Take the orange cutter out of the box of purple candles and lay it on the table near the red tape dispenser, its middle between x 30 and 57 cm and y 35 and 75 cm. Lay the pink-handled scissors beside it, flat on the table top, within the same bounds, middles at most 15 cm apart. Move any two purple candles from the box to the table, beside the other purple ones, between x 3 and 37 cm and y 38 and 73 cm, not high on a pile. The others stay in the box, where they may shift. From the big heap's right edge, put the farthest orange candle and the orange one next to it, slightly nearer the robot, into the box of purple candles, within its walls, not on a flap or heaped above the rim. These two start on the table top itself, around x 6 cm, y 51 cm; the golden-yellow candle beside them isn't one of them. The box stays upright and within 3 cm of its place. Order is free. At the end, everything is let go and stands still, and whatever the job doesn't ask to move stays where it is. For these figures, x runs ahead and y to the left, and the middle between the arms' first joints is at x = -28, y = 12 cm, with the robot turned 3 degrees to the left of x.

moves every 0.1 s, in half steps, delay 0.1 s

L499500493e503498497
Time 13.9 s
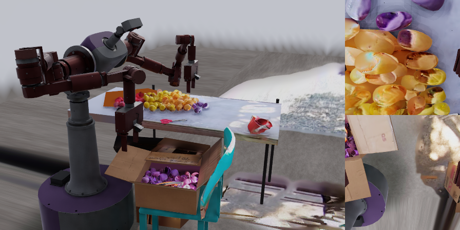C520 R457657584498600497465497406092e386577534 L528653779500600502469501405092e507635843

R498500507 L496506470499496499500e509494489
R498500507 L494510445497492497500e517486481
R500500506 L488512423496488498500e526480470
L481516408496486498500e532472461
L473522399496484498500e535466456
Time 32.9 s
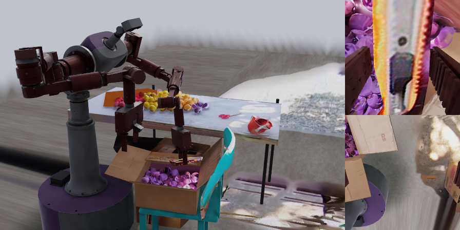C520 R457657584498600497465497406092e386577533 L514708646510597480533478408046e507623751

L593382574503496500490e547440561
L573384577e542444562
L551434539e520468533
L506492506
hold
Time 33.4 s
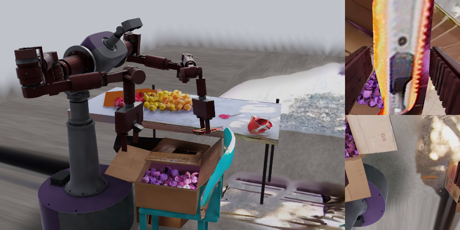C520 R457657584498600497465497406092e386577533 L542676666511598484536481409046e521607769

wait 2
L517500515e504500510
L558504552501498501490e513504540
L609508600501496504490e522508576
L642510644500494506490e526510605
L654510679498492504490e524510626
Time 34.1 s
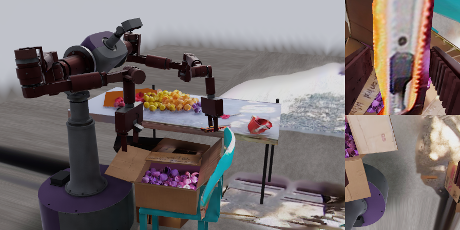C520 R457657584498600497465497406092e386577533 L558677681509598485536482409046e523608779

L642510693498494504490e515510629
L621508688500494503490e506506619
L587506655499494501490e499504595
L551504600e497504561
L519502540e498502521
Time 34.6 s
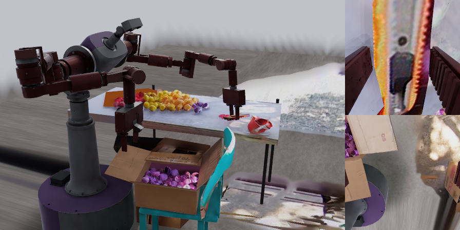C520 R457657584498600497465497406092e386577533 L588679724508598484541483410046e526609807

L503500506
hold
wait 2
L500508500e500504500
L500520500e499508499
L499522499e499510499
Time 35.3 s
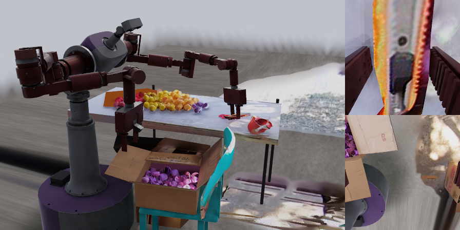C520 R457657584498600497465497406092e386577533 L590680729508598484542482411046e526610810

L500510500e499504499
hold
hold
hold
hold
L500500500500498500514
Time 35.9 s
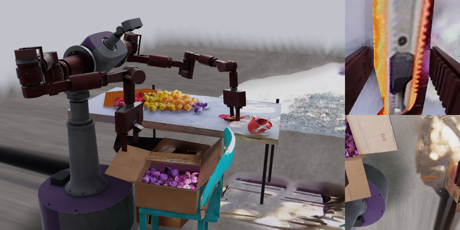C520 R457657584498600497465497406092e386577533 L590682728507598484541482411046e525611810

L500500500500498500507
hold
L500500500500500500495
hold
hold
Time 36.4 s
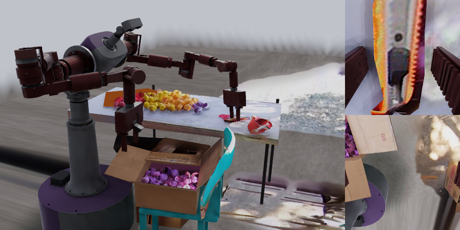C520 R457657584498600497465497406092e386577533 L590682728507598484542482411052e525611810

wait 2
L500488500
L500476500
L500472500
L500472500
L500472500
L500484500
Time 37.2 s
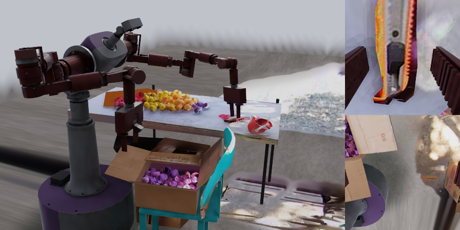C520 R457657584498600497465497406092e386577533 L590677728507598484542483411052e526609810

L500496500
hold
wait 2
L488500481e500500489
L449500429500504503500e502502465
L401502370498508504500e503504434
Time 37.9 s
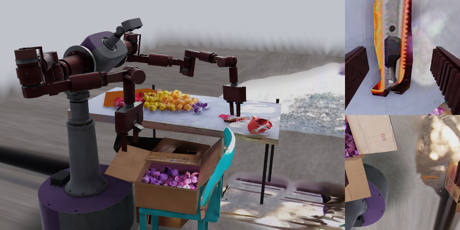C520 R457657584498600497465497406092e386577533 L587675725507598484542483411052e526608807

L356502331498510504500e499504412
L323502326500512506500e494504401
L309500340500512506500e487506399
L315498367498510504500e482506409
L345498404498510504500e485502429
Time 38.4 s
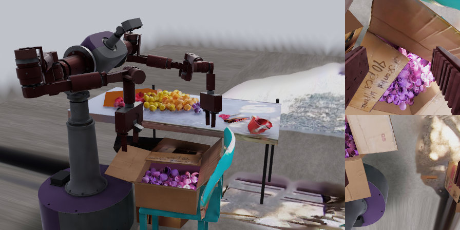C520 R457657584498600497465497406092e386577533 L550675686501598482537483409052e525609787

L404498445500508503500e488500456
L464498479e495500483
L494500497
hold
hold
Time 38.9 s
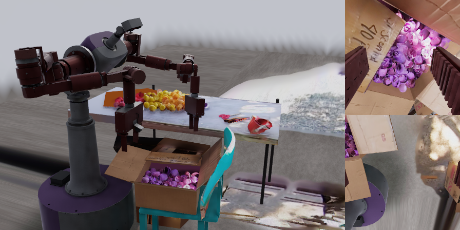C520 R457657584498600497465497406092e386577533 L527675673498598482532483407052e522609775

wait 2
L475502474500502497500e492498474
L421508420502506496500e472494419
L376512384503512494500e452492377
L395510410503512494500e456492401
L450502462500506497500e480496458
L492498494
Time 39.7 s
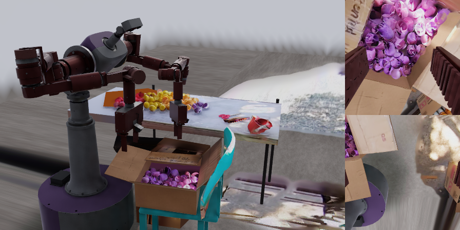C520 R457657584498600497465497406092e386577533 L507677655500599484526484405052e515608757

hold
hold
hold
L492532497504498502500e490512487
L469606488511494503500e464546462
L441678484518490505500e435578438
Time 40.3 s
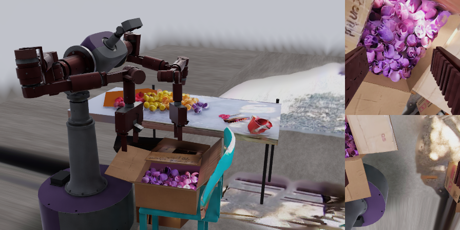C520 R457657584498600497465497406092e386577533 L507683654502599486527486405052e512611754

L420704491521490505500e414590430
L415678498516492502500e414580441
L441612499508496500500e439552465
L473544501e472520482
L494508500
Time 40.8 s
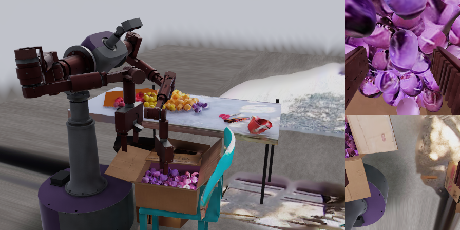C520 R457657584498600497465497406092e386577533 L489723652499600500534500406052e495628741

hold
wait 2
L500508497
L500514494
L499512496501498499500
L497512497
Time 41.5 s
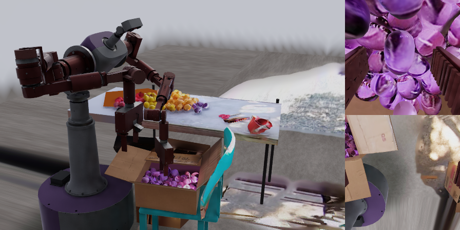C520 R457657584498600497465497406092e386577533 L490725651500600500534500406052e494629740

L497512497
L500512500
L499510501
L499510501
L500508500
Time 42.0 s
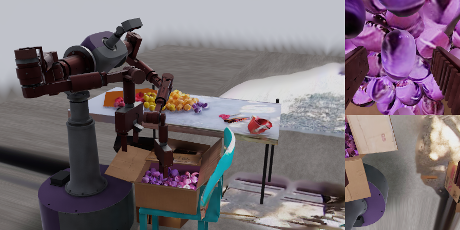C520 R457657584498600497465497406092e386577533 L489728651500600500535500406052e492630739

L500508500
L499508499
L499506499
L500506500
L500504500
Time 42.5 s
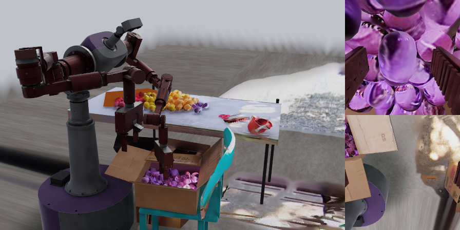C520 R457657584498600497465497406092e386577533 L489730651500600500535500406052e491631739

L499504501
L497504500
L500506500
L500506500
L500504500e502492496
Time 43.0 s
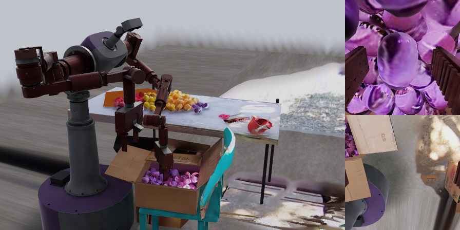C520 R457657584498600497465497406092e386577533 L489731651500600500535500406052e490631738

L500504500e502492496
L500504500
L500504500
L500504500
L500504500
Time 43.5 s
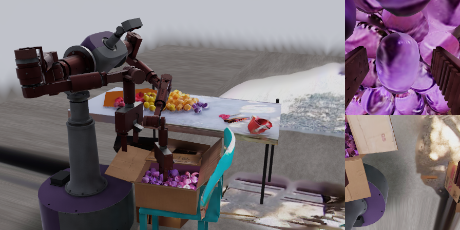C520 R457657584498600497465497406092e386577533 L489732651500600500535500406052e490631738

hold
hold
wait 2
L499502501500502500460
L500502500500500500460
L499500499500500500470
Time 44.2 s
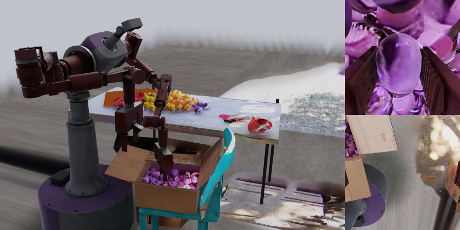C520 R457657584498600497465497406092e386577533 L490732650500600499534499406030e490631738

L499500501500500500470
L499502501501500501470
L500490500
L500476500
L503470500
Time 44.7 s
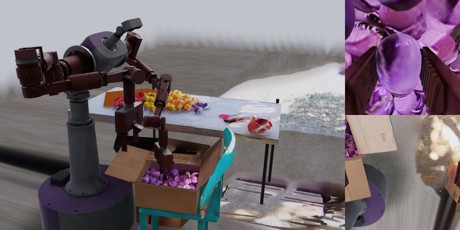C520 R457657584498600497465497406092e386577533 L489732651499600500534501406030e490630737

L501470499
L501472499
L501472499
L500472500
L500484500
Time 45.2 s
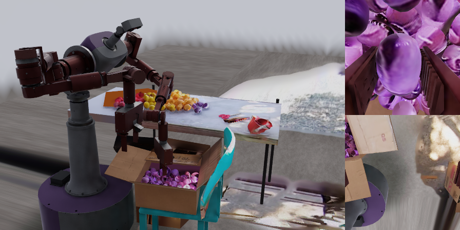C520 R457657584498600497465497406092e386577533 L489724651500600501534501406030e493627738

L501496499
hold
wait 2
L506496506500502500490e510498507
L525488520501508501490e524494519
L550476541503514503490e539490535
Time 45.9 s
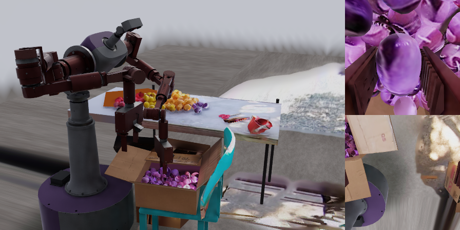C520 R457657584498600497465497406092e386577533 L489723651500600501534501406030e494626739

L569462558504518504490e554484551
L584448574506522506490e563476564
L593434583504526507490e569468575
L598422592503528506490e569464587
L598410597500530506490e567460596
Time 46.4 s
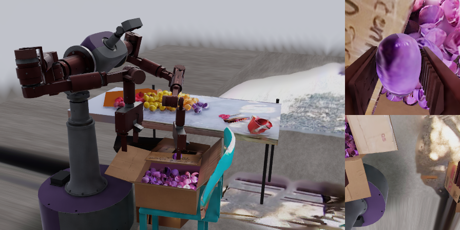C520 R457657584498600497465497406092e386577533 L510709670495600505511506401030e510620756

L591404598497532506490e560456601
L582400598496532504490e550456599
L570402594497530503490e539458593
L560410586496526501490e529462586
L545424573496522501490e521468574
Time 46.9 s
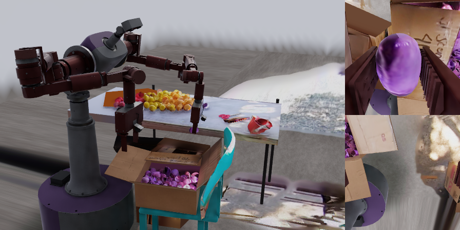C520 R457657584498600497465497406092e386577533 L531683696492600505479503402030e524609780

L533444555497516500490e513476554
L520466533499510499490e506486533
L507488513e503496511
hold
hold
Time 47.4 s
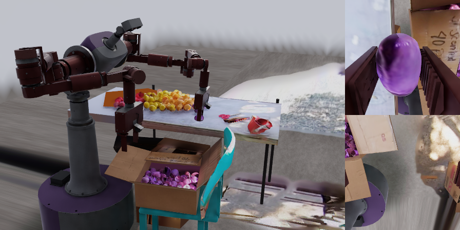C520 R457657584498600497465497406092e386577533 L537673706493600504469502405030e527605792

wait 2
L504500504e500500506
L512502519499506501490e501504518
L522506537497514500490e502508540
L533510557496518498490e503508558
L539510573494524500490e500510572
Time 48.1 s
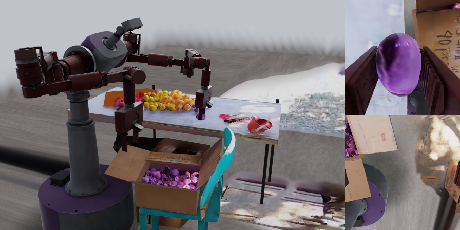C520 R457657584498600497465497406092e386577533 L541673711493600503461500408030e527605798

L543512586494526500490e495512582
L544514596496528498490e491512589
L541512604497530497490e485510594
L537512608496532496490e479510597
L533510613496530496490e473508600
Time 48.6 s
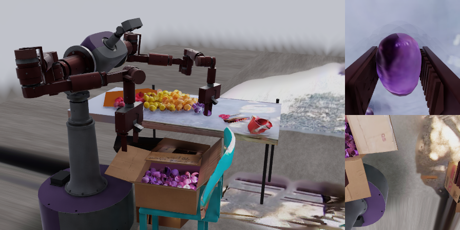C520 R457657584498600497465497406092e386577533 L552676736495600500437497423030e524608820

L527510610499528496490e469504593
L523508602500526497490e468502583
L515506591500524497490e469502571
L511504575502520496490e472502560
L506502555500514497490e478500543
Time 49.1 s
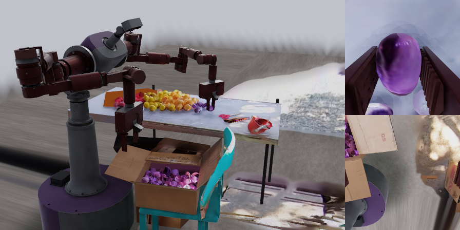C520 R457657584498600497465497406092e386577533 L557678762499600500418499442030e517609842

L503502533499508499490e487500527
L501502513e496500510
hold
hold
hold
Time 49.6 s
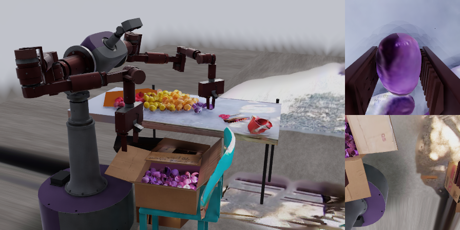C520 R457657584498600497465497406092e386577533 L558678768500600500415500447030e514609847

hold
L500504500e501502499
L500514500e500504497
L500516500e499506499
L500508500e500504497
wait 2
